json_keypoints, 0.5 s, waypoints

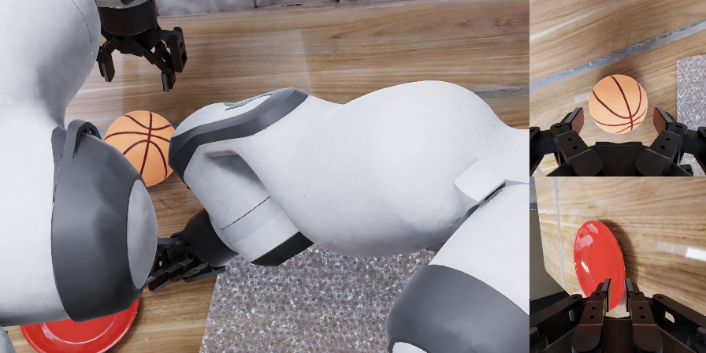R 461 176 60, -6 73 -68, 5 -68 -73, 17. L 717 173 177, -6 3 -100, -33 -94 -1, 79. Camera 43 74 894, 56 -7 -83, -12 -99 0
{"right": {"points": [468.4, 87.8, 141.2, 460.5, 188.0, 73.3, 462.5, 163.3, 46.4]}, "left": {"points": [725.1, 169.9, 296.3, 701.0, 126.8, 176.3, 733.7, 220.1, 176.9]}}

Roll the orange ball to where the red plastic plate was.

{"right": {"points": [472.6, 92.7, 126.9, 463.8, 195.5, 62.0, 466.2, 167.0, 30.5]}, "left": {"points": [725.1, 170.0, 296.4, 701.0, 126.7, 176.5, 733.8, 220.1, 177.0]}}
